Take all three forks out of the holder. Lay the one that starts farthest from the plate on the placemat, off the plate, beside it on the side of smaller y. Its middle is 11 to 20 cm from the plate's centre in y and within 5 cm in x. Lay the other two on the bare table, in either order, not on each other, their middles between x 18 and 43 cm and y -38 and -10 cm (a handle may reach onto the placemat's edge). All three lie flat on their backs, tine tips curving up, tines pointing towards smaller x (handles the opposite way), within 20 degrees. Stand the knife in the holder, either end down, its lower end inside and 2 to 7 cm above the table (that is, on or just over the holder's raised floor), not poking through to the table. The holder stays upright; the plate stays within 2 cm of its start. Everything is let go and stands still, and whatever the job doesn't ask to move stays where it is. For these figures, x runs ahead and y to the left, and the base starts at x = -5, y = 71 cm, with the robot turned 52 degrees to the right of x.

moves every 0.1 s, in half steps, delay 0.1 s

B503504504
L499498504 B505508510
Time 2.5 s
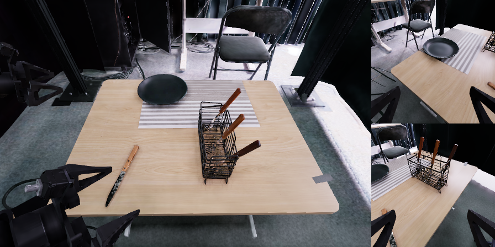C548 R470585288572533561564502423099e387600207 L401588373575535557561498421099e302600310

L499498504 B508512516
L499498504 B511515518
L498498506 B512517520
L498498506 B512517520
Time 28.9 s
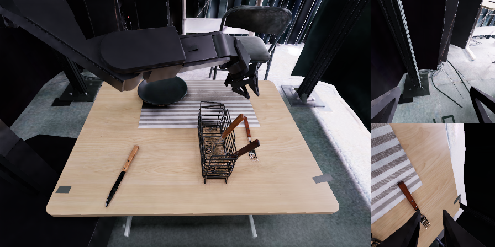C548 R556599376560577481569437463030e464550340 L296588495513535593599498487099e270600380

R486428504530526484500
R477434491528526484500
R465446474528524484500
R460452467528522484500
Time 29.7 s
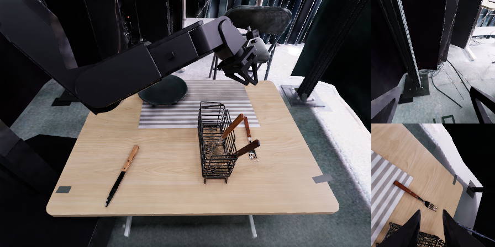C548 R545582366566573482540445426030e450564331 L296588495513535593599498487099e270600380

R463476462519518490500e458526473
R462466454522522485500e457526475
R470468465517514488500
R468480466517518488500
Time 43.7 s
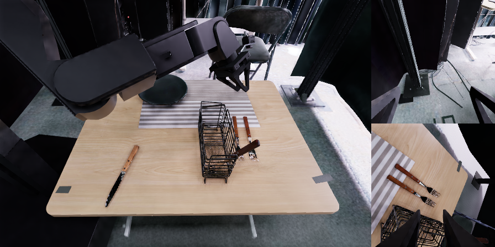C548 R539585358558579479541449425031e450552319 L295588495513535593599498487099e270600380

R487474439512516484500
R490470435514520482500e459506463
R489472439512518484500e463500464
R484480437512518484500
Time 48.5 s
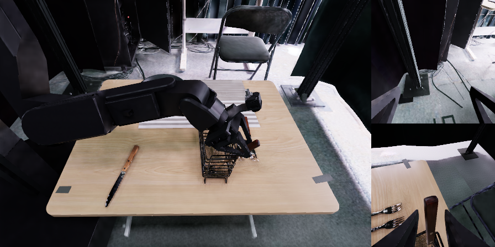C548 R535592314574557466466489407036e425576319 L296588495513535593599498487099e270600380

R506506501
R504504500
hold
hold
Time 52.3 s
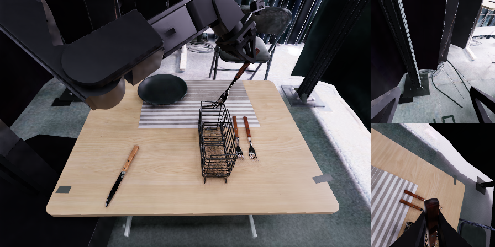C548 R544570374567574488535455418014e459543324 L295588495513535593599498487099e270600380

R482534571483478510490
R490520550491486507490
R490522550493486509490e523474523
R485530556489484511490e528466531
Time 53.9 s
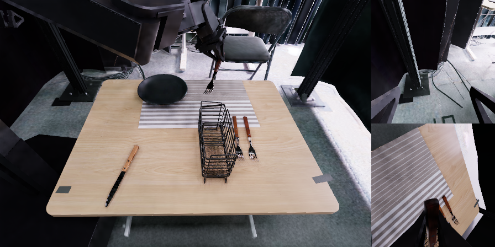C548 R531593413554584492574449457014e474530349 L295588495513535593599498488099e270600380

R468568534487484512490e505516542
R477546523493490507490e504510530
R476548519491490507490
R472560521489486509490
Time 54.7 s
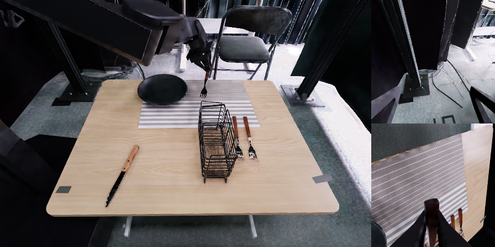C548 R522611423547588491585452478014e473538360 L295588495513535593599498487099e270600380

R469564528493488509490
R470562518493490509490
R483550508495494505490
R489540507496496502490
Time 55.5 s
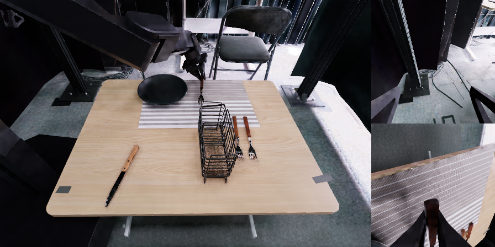C548 R518625427543590490589456488014e471546367 L296588495513535593599498487099e270600380

R491524505
R489526505498496502490
R485528506
R488522503
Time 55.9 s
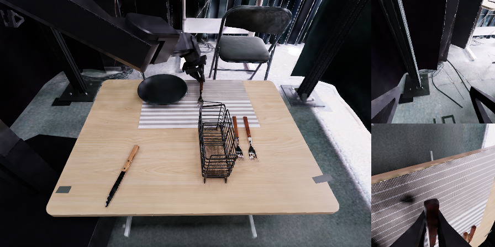C548 R517627428543590490589456489014e470548368 L296588495513535593599498487099e270600380

R491516505
R492512503
R491510505
R490510503
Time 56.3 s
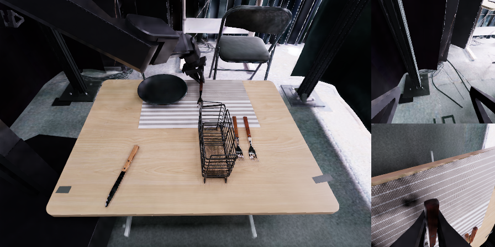C548 R517628428543590490589456489014e470548369 L296588495513535593599498487099e270600380

R490510503
R492508503
R494506503
hold
hold
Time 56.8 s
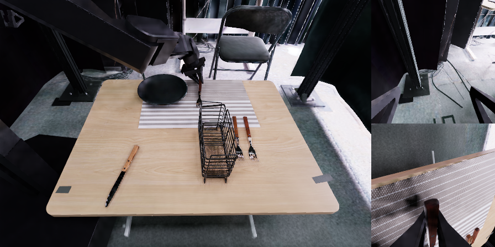C548 R516629428542590490590457490014e470549369 L296588495513535593599498487099e270600380

hold
R500500500500500500520
R500500500500500500520
R500500502500500500518
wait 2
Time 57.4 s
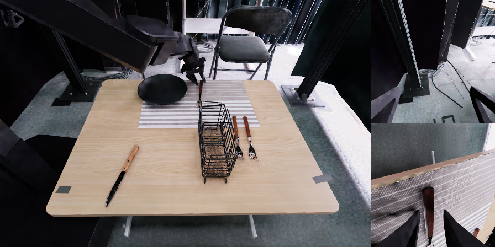C548 R516629429542590490590457490032e470549369 L296588495513535593599498487099e270600380

R500504498
R500504498
R490460487500502504500
R479418478501504508500
R474414465505500509500
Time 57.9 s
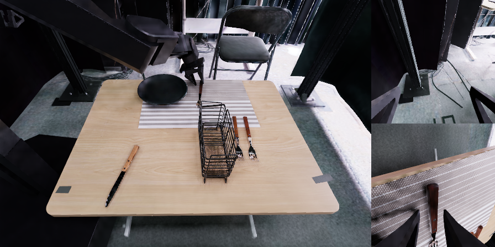C548 R512625426537592487591461487032e471546366 L295588495512535593599498488099e270600380

R475430457507502511500
R459462444504504518500
R467478462501502512500
R469480461503500512500
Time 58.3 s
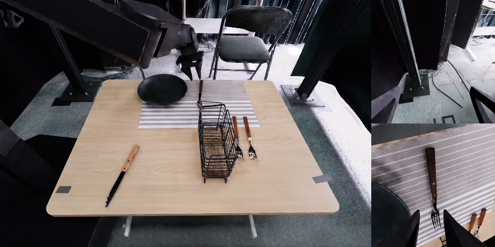C548 R508617416528595488594470482032e473535354 L295588495513535593599498487099e270600380

R464478454508504517500e505442457
R464478432502504516500e502436447
R473484457499500510500
R468484468506498513500
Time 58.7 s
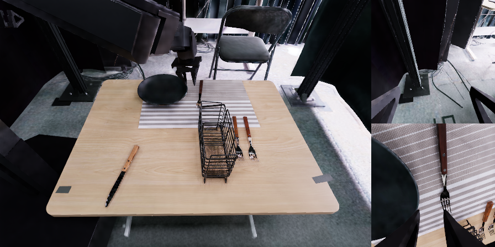C548 R502615404517598489595481476032e473528345 L295588495513535593599498487099e270600380

R461486458508498519500
R456492433504498520500
R462502448502502516500
R465496456504498516500
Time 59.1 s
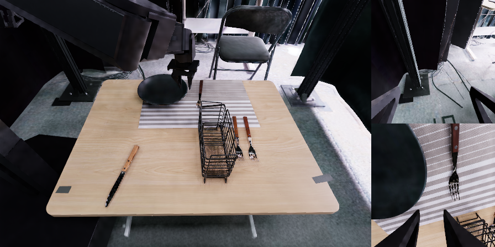C548 R497614395505600492596493474032e470526335 L295588495513535593599498487099e270600380

R461490456508492517500
R458490439508494519500
R464500448504498516500
R470496451503496512500
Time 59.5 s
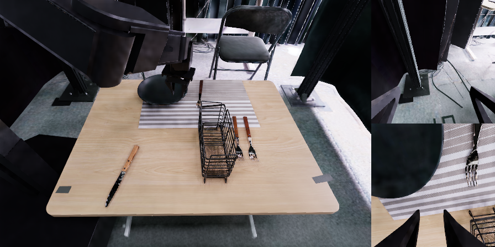C548 R490614385494600496597505477032e465526325 L296588495513535593599498487099e270600380

R464492454506490515500e479480462
R463492440506490517500e477476456
R471498445501494512500
R476498449503500508500
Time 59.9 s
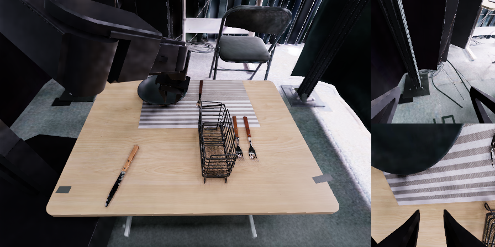C548 R483614375484599499597516484032e460525318 L296588495513535593599498487099e270600380

R470498449503496508500
R461502430501496508500
R470500451501496506500
R473500457
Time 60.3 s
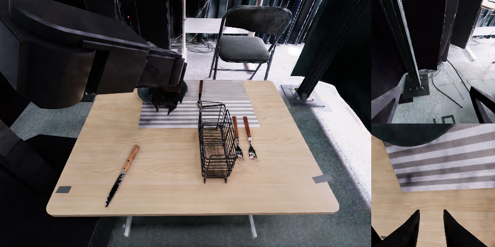C548 R478615364478598500596522485032e455525310 L296588495513535593599498487099e270600380

R466504454500498496500
R457506441e443508444
R462504452e450512456
R471504463499506494500
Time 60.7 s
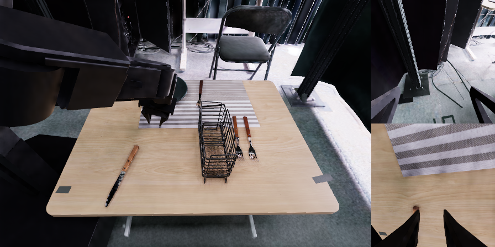C548 R471618353478598499596521484032e446526303 L296588495513535593599498487099e270600380

R471506463496504484500
R457508461500504486500
R459506465499504492500
R472502467495504493500e448510470
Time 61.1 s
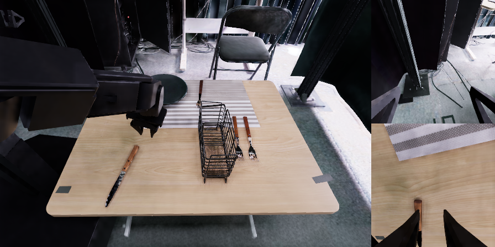C548 R466621346487599498597512480032e437529296 L296588495513535593599498487099e270600380

R477502475497502490500e450514474
R476502483501504492500
R481500492503502492500
R490498499503500492500
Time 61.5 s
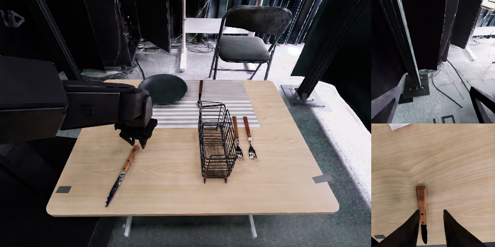C548 R462624338493600493597505476032e428531291 L296588495513535593599498487099e270600380

R490496501
R490498497500500496500
R492498497499500494500e473512491
R490496499e471514489
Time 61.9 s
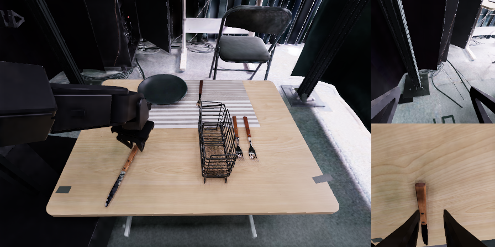C548 R460625336496600491597502475032e424532289 L296588495513535593599498487099e270600380

R490498503503502496500
R503492508503500494500
R506490515503498496500
R506490515
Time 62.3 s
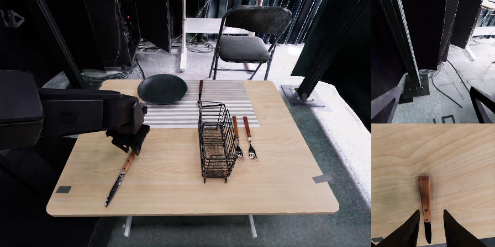C548 R458626334496600491596502474032e420533288 L296588495513535593599498487099e270600380

R508490515503498496500
R508490515
R506492515
R503494512
R503496508
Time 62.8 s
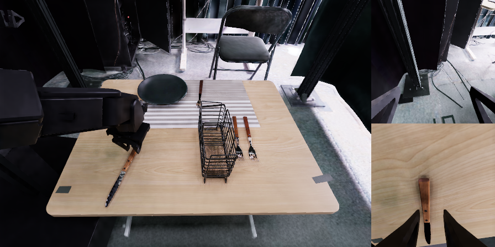C548 R458625336498600493597500474032e420533288 L296588495513535593599498487099e270600380

R502498502
hold
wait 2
R492514501
R484524502502498502500
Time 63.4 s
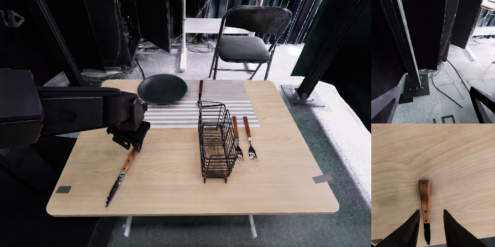C548 R459624336499600493597499475032e420534288 L296588495513535593599498487099e270600380

R476528505
R479526496
R483524494
R487524493
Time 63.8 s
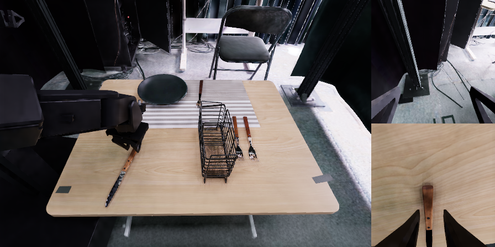C548 R457627338500600495597499476032e419536288 L296588495513535593599498487099e270600380

R489526493
R489528491
R490528487
R490526485
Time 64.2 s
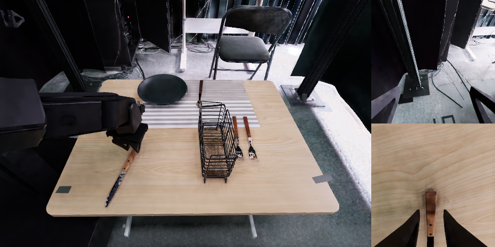C548 R456630339500600496597499477032e419538289 L296588495513535593599498487099e270600380

R490520485
R492516487
R492514487
R492512487
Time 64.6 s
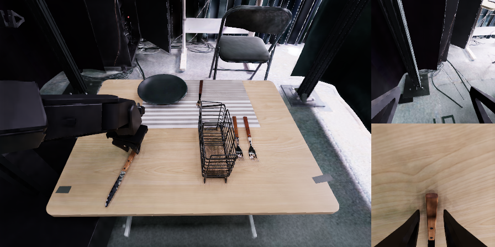C548 R456631338499600496597499476032e418539289 L296588495513535593599498487099e270600380

R492512487
R492512487
R495510489
R497506494
R498504498
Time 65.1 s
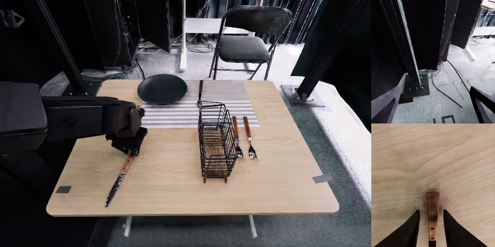C548 R455632337498600494597500476032e418539289 L296588495513535593599498487099e270600380

hold
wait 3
R500500500500500500467
R500500500500500500467
R500500500500500500481
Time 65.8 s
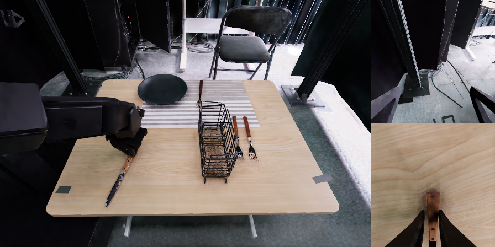C548 R455632337498600494597501476015e418539289 L296588495513535593599498487099e270600380

R500500500500500500486
R500500500500500500486
R500500500500500500486
R509464507502502498490
R516430514504504498490
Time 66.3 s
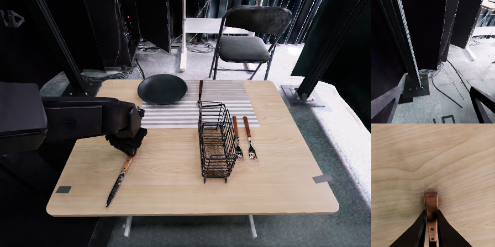C548 R455632337497600493597501474015e418538288 L296588495513535593599498487099e270600380

R537398526513506490490
R555386522516508484490
R567386518520512479490
R567388520520512479490
